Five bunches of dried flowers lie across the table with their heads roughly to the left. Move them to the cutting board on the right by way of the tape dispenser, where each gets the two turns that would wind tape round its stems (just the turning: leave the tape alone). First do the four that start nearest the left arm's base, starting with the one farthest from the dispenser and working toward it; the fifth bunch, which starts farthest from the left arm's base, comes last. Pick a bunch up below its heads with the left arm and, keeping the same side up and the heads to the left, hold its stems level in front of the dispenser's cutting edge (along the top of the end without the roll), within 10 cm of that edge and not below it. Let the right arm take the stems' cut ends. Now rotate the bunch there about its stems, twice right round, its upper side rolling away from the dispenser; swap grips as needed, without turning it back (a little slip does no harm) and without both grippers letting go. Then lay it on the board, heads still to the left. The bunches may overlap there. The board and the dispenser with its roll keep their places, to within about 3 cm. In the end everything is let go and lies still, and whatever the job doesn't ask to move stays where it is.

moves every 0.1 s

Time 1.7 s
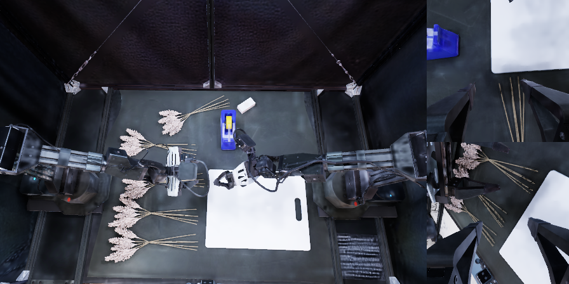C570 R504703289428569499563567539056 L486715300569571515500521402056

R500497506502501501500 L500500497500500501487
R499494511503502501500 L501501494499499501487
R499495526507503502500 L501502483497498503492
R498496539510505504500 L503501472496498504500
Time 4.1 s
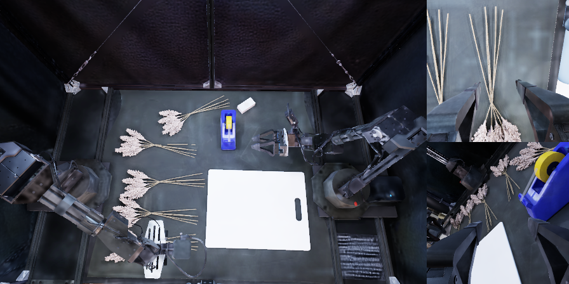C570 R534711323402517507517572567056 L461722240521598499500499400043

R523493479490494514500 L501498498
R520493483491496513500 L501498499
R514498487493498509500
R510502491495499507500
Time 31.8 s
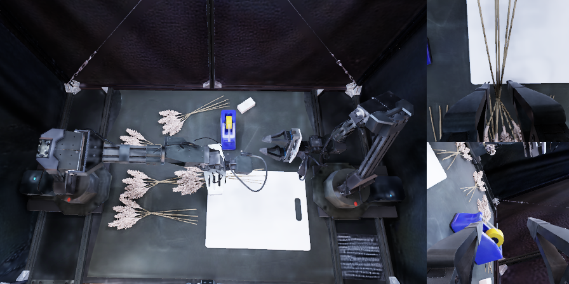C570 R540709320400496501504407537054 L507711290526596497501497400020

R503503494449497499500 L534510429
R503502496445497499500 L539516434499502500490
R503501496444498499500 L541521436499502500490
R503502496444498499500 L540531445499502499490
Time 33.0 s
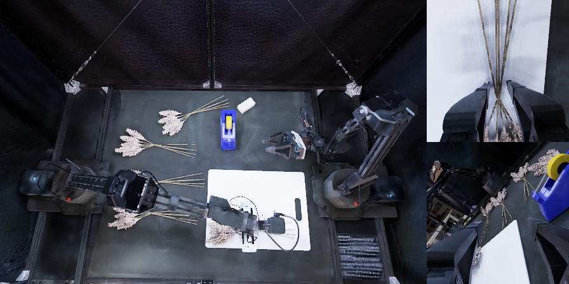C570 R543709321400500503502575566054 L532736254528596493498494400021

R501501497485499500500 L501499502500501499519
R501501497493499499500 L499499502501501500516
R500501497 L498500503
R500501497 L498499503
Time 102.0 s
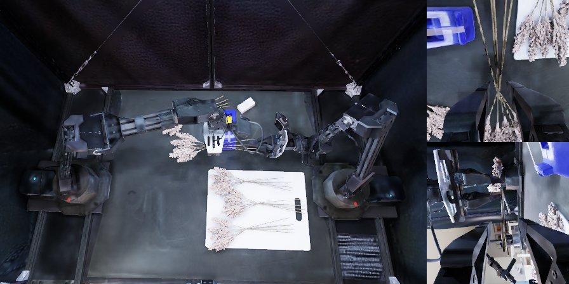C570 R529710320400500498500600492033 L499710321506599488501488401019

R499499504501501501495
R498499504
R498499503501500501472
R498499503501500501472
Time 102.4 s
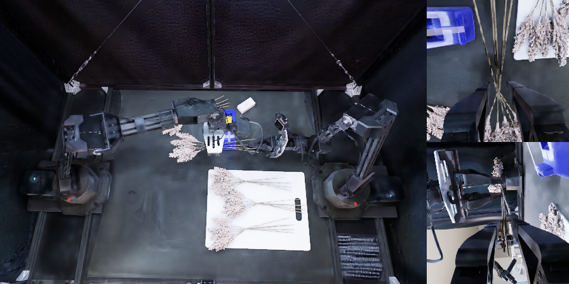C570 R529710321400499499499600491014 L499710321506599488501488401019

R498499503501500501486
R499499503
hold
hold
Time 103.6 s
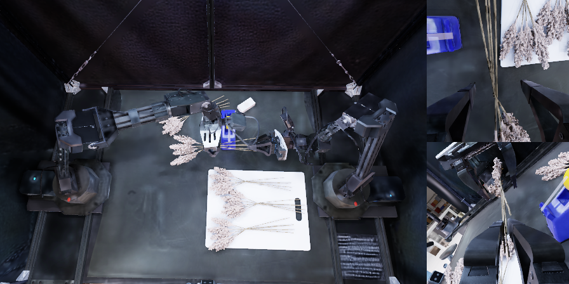C570 R528710321400498498497566575004 L500711319517594470501470405055

R501499501594503501496 L498501503475493493500
R501499501588503501496 L498501500482497497500
R501499500593503501496 L497504498475498497500
R501500500587503500496 L497508500482499499500
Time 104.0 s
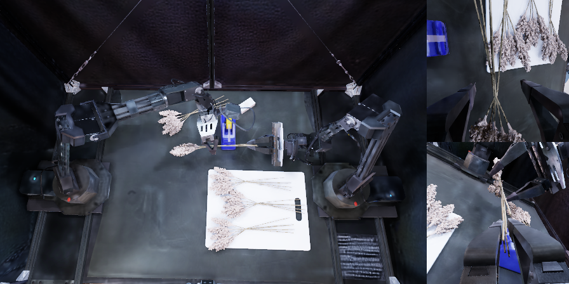C570 R528710321400497499500439579004 L500709319527581447502445417055

R501500499592503501496 L497507501476498500500
R502501498586503500496 L499506501482499501500
R502501496591502500496 L499504502476499501500
R502500496586502500496 L501502502482499500500
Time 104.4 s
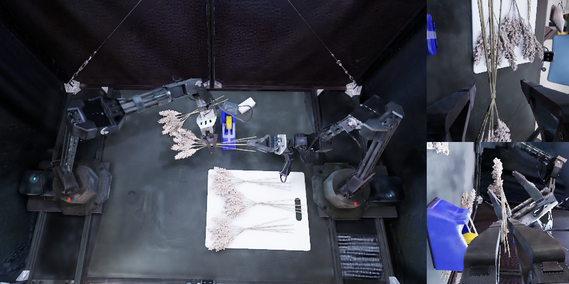C570 R528710322400497499503405469004 L499710318527566430503427432055

R503501496560502499496 L499502503490500500485
R502502496536501499496 L500502503496500499485
R502502496516500499496 L501502502498500499460
R502501496504500499496 L500504502498500500460
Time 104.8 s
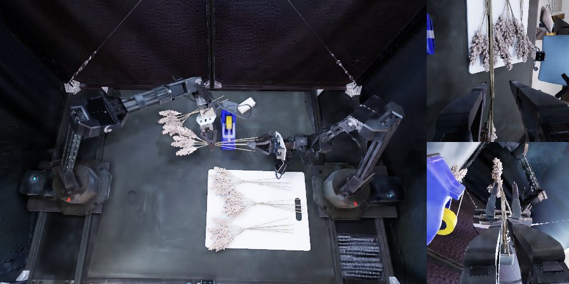C570 R528710322400498499503430429004 L499710318528562427503423436018

R502502495 L500504503498500500473
R502502496 L500502502499500499493
R502503496
R502502497
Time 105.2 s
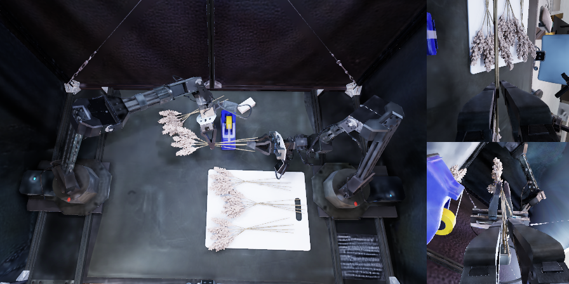C570 R528709322400497499503430429004 L499711319528562426503423437003

R502502497
R502502497499500499540
R501502498499500499540
R509501499498500500540
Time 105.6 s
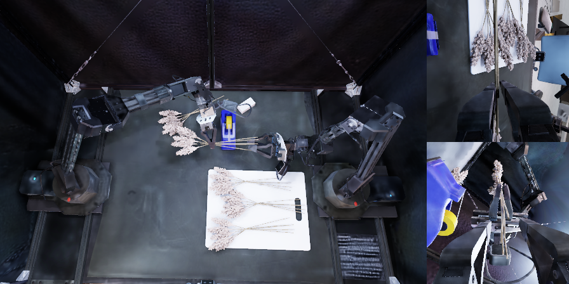C570 R529710321400499498502429429040 L499711319529561426503422437003

R516501500498499500521
R530500503485500500508 L499502499502500501498
R541500505473501500500 L500500499504500501498
R530499503439500500500 L500500499516500501498
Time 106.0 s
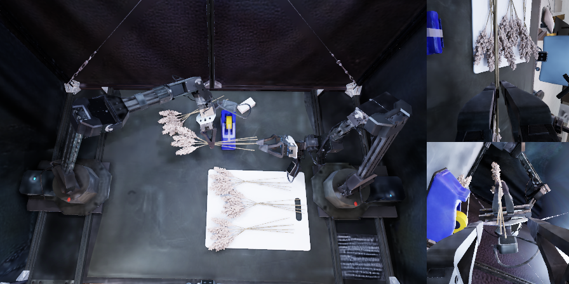C570 R537711321400499498502418442055 L499712320528562427504423436003

R514498501411499500500 L500498499527501500498
R503498497397497500500 L502495498542502499498
R501499499395498499500 L501496497552503500498
R501499502395498499500 L502495498559503500498
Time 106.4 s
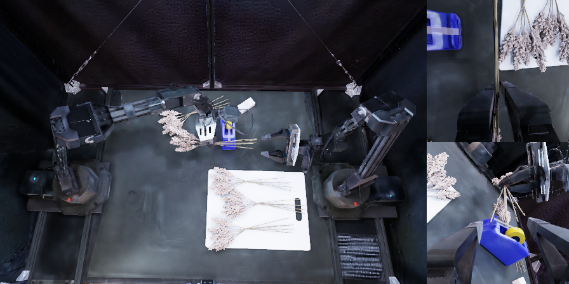C570 R541710320400499498499432574055 L498713321526591468505466406003

R501499505395499499500 L502495501562504499498
R501500505395499499500 L503494504563504499498
R500500505395499499500 L504493504562505499498
R500500505396499499500 L504492506555505499498
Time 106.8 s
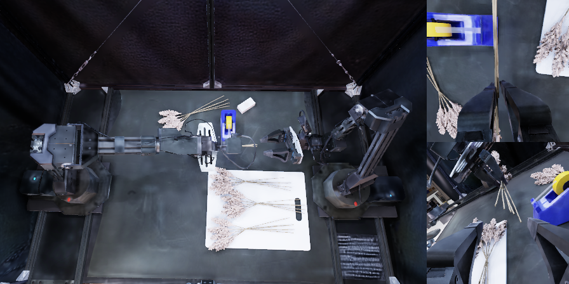C570 R541710320400499498498562579055 L498713320523591536504535407003

R500500504396499499500 L505490506549506499498
R500500504426499500500 L504494505534504500498
R500500502456499500500 L503498503521503501498
R500500501481500500500 L503499503511502500498
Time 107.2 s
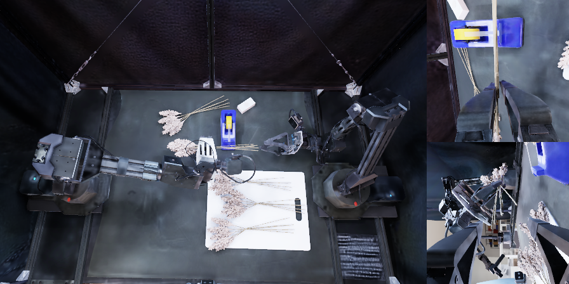C570 R541710321400499499499600504055 L499711321524573564501565424003

R500499501494500501500 L503499503506501499498
L503499501503501499498
L502500499
L503501499
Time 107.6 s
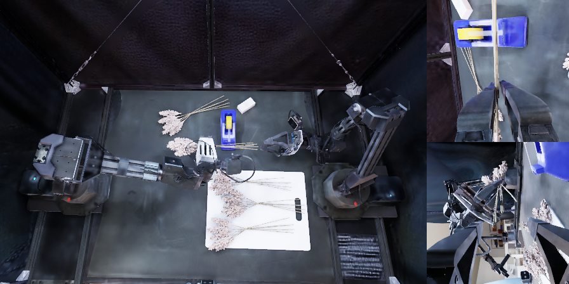C570 R541710322400499499499600499055 L499710322524571566501568426003

L503500498
L502500498
L502500499
hold
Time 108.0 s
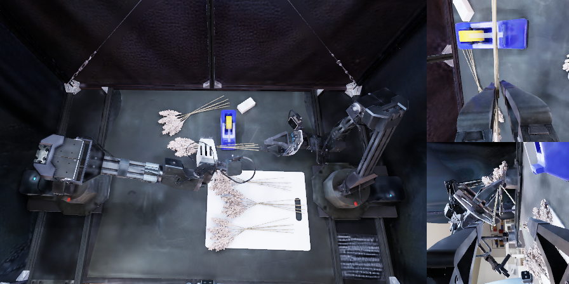C570 R541710322400498499499600498055 L499710322525570567501569428003

hold
hold
hold
R491498499479499500500
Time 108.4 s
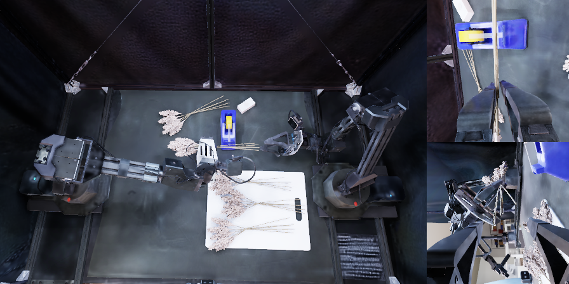C570 R541710322400498499498600499055 L499710322525570567501569428003

R482497498457497500500
R471496496450496500491
R465496498454498500491
R473496500472499500485
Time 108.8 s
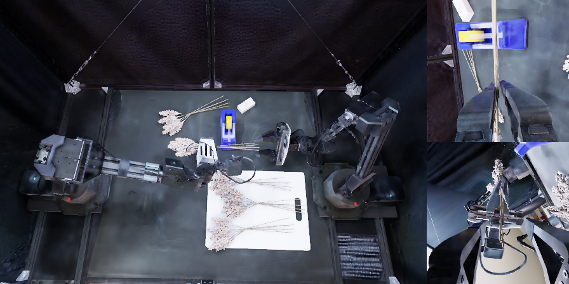C570 R533710320400498497500583444047 L499710322525570567501569428003

R484497502488500500489
R495497505497501500486
R499496504500501501491
R500496503501501501495
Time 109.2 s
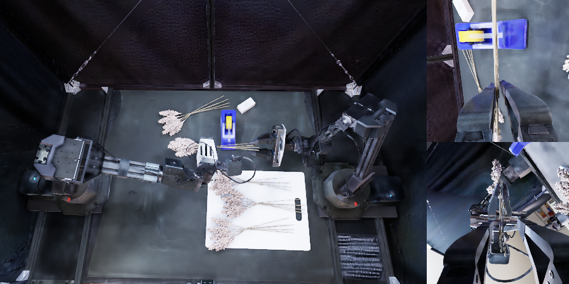C570 R529710320400498496501576435029 L499710322525570567501569428003

R500497503
R499497502501501501472
R499497502501500501472
R499497501500500501486
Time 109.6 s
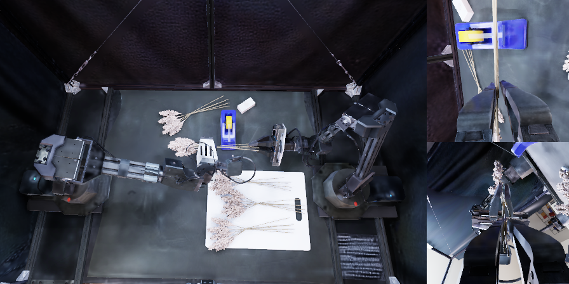C570 R529710320400498497500576435004 L499711322525570567501569428003

R499498501
R500498501
R499498501
R499498501501500500496 L500500500500500500540
R500498501502500500496 L501500499500500500540
R500499501510500500496 L501499499500500500540
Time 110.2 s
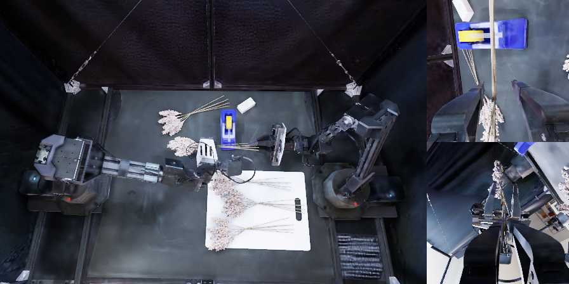C570 R529709321400497497500577436004 L499711322525570567501569428033

R500502500517501500496 L500500499500500500523
R501501500554503501496 L502502498485499500510
R501501501574503502496 L502501499485499500500
R501501501592504502496 L505498502476497499500
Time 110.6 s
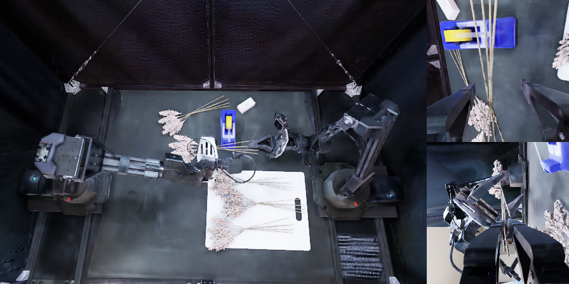C570 R529708320400497496497600505004 L499714321523579557499559419055

R501502502587504502496 L505494501483498498500
R501503503595504502496 L506492500476497497500
R501502502588504502496 L505492498482498497500
R501502502594504503496 L506491498475498496500
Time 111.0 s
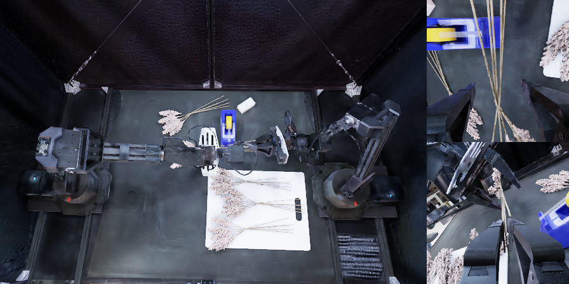C570 R529709320400497497496530595004 L499715320521591536501537407055

R501501502586504502496 L505491499482499496500
R501501502592504502496 L505490499475498495500
R501501502587504502496 L505490498482499496500
R502502501592505502496 L505489498475497496500
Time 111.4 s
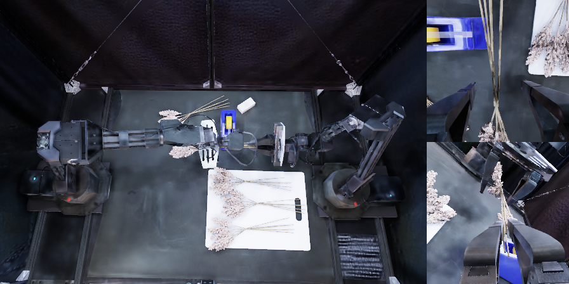C570 R528708320400496496501421561004 L499714320522597512503512401055

R502502501585505502496 L504491498482499497500
R502503499559503501496 L504493500490499497495
R502503497535501500496 L504496500497500498495
R502503496515500499496 L505496497499501498460
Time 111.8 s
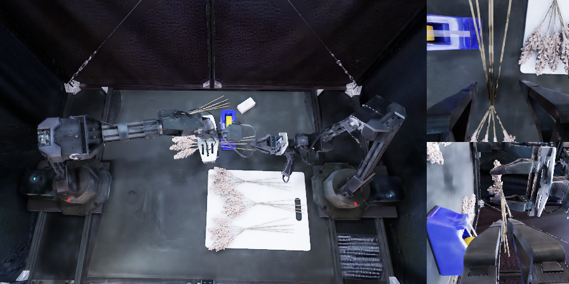C570 R528708321400496497504401491004 L499713320523597502505501400044

R502504496504500499496 L504496498499501498460
R502504497 L504496498499501498463
R502504499 L504496497499501498482
R502504500 L504497496500501499485
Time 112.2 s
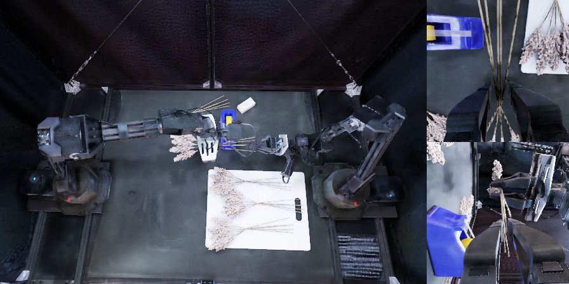C570 R528708320400496495505401488004 L499713321523597502505500400016

R502504500 L504496497500501499485
R502504500 L504497497500501499485
R502504500498501498540 L503498497
R502504501499501499540 L503498497
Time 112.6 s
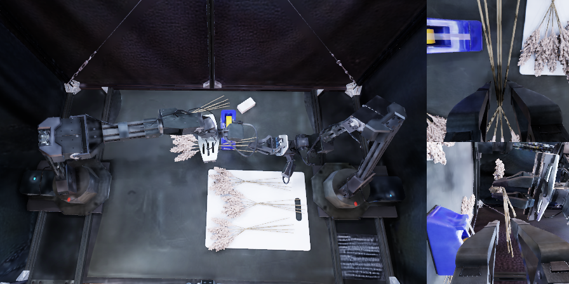C570 R529709320400496496504401488014 L500713320524597501505500400016

R510503500498501499540 L501499499
R517500500497500500521 L497502503
R530499501485499500508 L496501505
R540499501473499500500 L496501505
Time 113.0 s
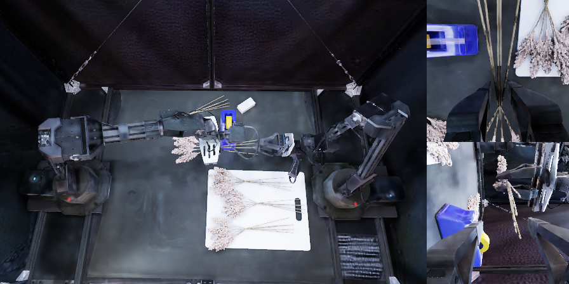C570 R534710321400498497502400496054 L501712318525597501503500400016

R529499500439498500500 L497502504
R514499498429497499500 L497501504
R502499493413494499500 L498501504
R500499496421496499500 L498501502
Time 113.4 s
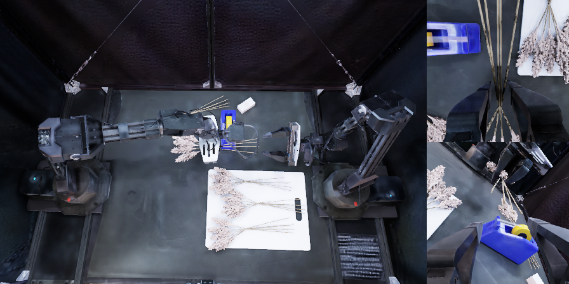C570 R541710321400497498500444583055 L501712319525597501504500400016

R500499498412496498500 L498501501
R500499499422497499500
R500499500413497499500
R500499500423497499500
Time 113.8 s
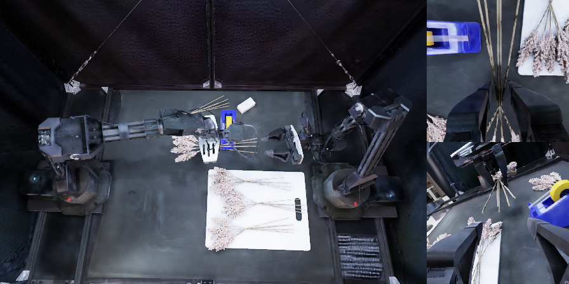C570 R542710321400498498497538593055 L501712319524597501504500400016

R490498499434497499500
R479498498442497499500
R468498496449496500491
R463497496455496500491
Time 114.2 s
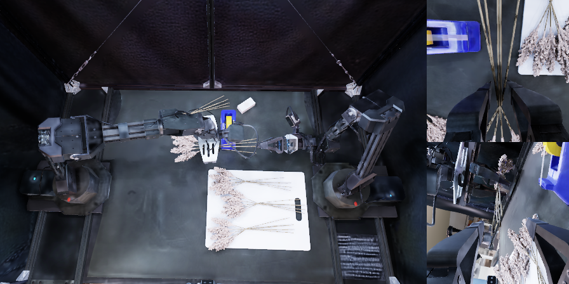C570 R535710321400498498497597526049 L500713319524597501504500400016

R472497499474498500485
R483497500491499500489
R493496502500500501486
R497496501502500502491
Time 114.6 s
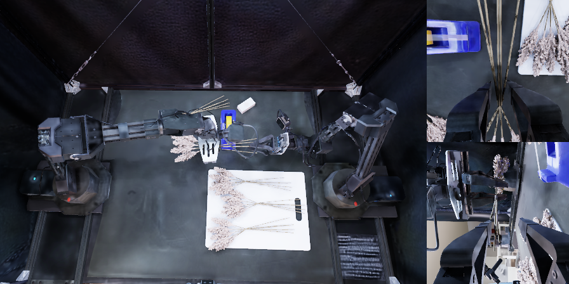C570 R530710321400499498499600507031 L500713319524597501504500400016

R497495500503499502495
R498496500503499501500
R498496499503499501472
R498496499503499501472
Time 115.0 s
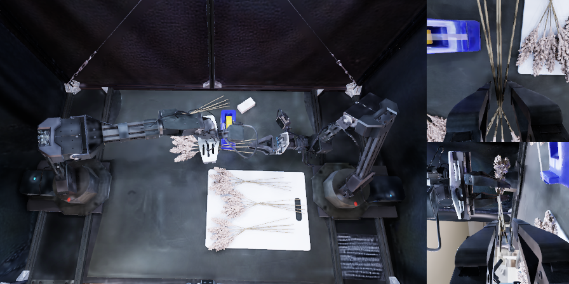C570 R529709321400498498498600508010 L500713319524597501504500400016

R498498500502499501485
hold
L502499499
L502499499
R500500499502499500496 L502500500500500499540
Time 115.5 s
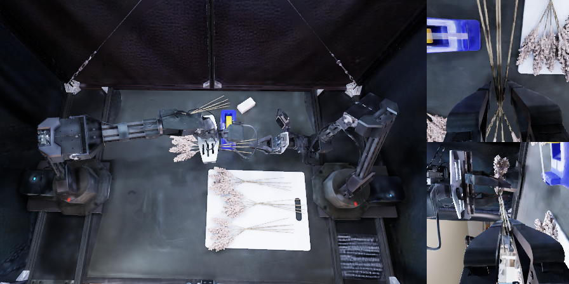C570 R529709321400498498497600509004 L500713319524597501504500400016

L502500500500500499540
R500499500510500501496 L501500500500500500532
R500500500517501501496 L499500500500500500512
R501500500554503502496
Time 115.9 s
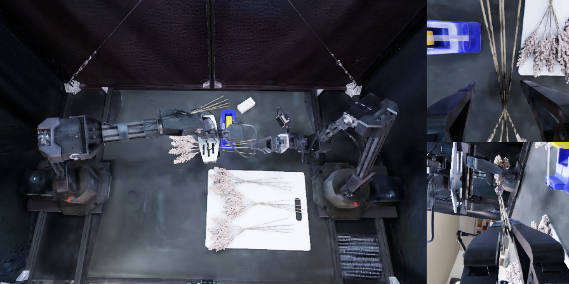C570 R529709320400497496497598522004 L500712319525597501504500400055

R501501501559503501496
R501500502577504502496
R501499503565503502496
R502499503578504503496
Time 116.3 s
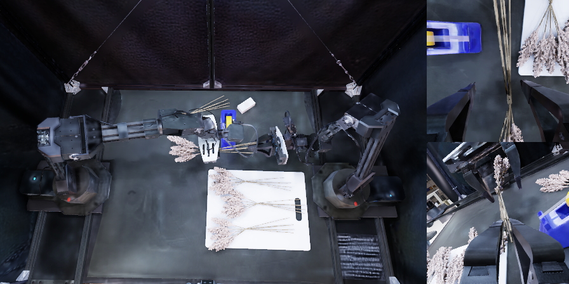C570 R529709320400497496496532595004 L501712320525597501504500400055

R501498503565503502496 L499502499
R502498503577504503496
R502499503565504502496
R502499503577504503496 L501499500500500492500
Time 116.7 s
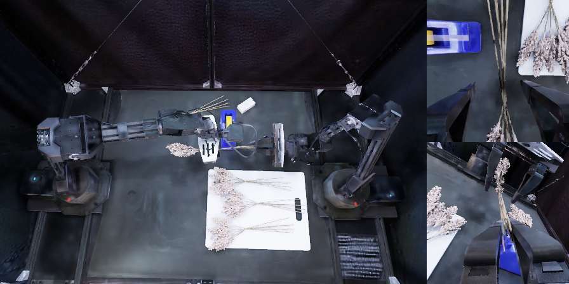C570 R528709320400497496499439580004 L500712319526597501504500400055

R503499502563504502496 L501498500500500491500
R503499502575504502496 L502497501501500486500
R503500501563504502496 L500499502500500490500
R503502499543503500497 L500500503500500492495
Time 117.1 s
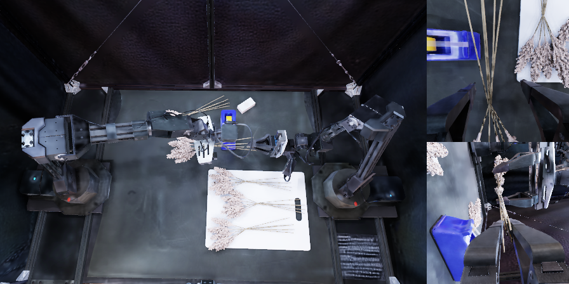C570 R528709321400496496504400502004 L501711319539592501503500400054

R503501499527502500497 L500501502500500494495
R503501499514501500497 L500501502500499497500
R503501499504501500497 L500501503
R503501499 L500502503
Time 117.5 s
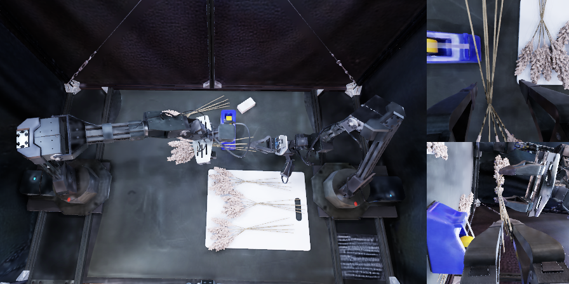C570 R528709320400496496504402482004 L501711319543590502503500400051

R503501499 L499503503
R503501499497501499497 L500503503
R503501499497501499497 L499503502
R502501500497501499497 L500502501
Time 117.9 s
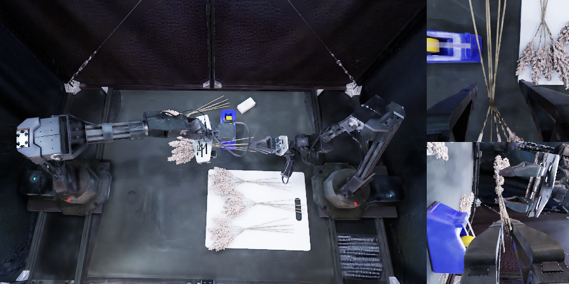C570 R529709320400497496504402483004 L501711319543590502504500400051

hold
L500503499
hold
hold
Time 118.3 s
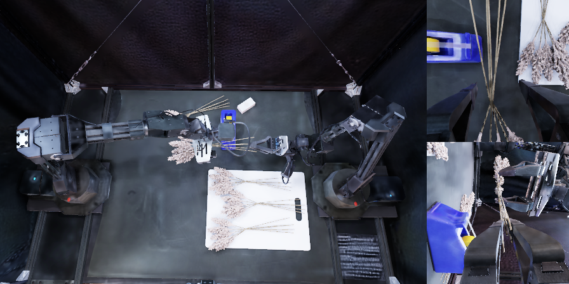C570 R529709320400497497504401484004 L501711319543590502504500400051

L499502500
L499502500
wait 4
L500500500500500500460
L500501500500500500460
L500500500500500500464
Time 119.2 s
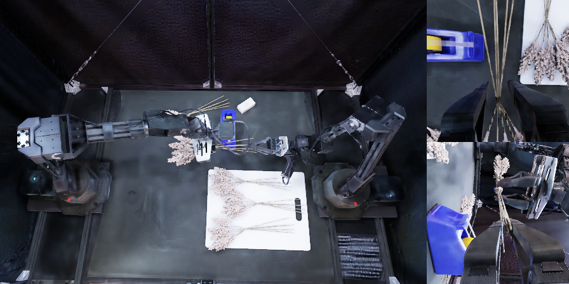C570 R529709319400497496503401484004 L501711320542591502505500400022

R501500503 L501500497500501500479
R501501502 L501499497500501500479
R501500502 L500500497500501500479
R501500501500501500540 L501500497
R501501501500501500540 L501500497
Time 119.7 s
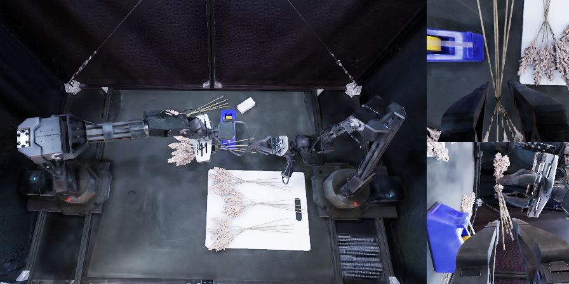C570 R529709320400497497503401484014 L501711320542591502505500400022

R509501501499500500540 L501499498
R516501498498499500522
R530502499486499500508 L500499492
R539502498474498500500 L501500482
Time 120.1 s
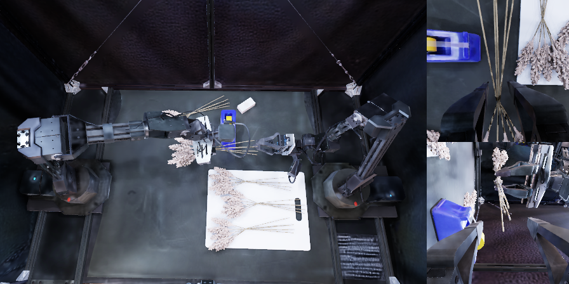C570 R536709321400496498504400495054 L501712318542591501504500400022

R528502497475498499500 L509498457499501500490
R513502495482498499500 L516496440
R502502490478496499500 L529496428500504499490
R500501492470497499500 L539496425500504499490
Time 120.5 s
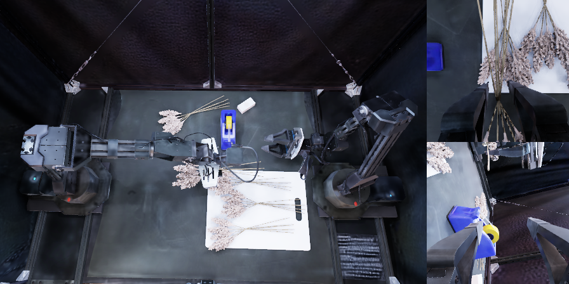C570 R542709322400497499503403525054 L507712296541591499503498400022

R501502493458498499500 L547498428499503499490
R501502494449498498500 L551499431499503499490
R501502494445498498500 L556504436499503499490
R501502495444498498500 L558507438499503499490
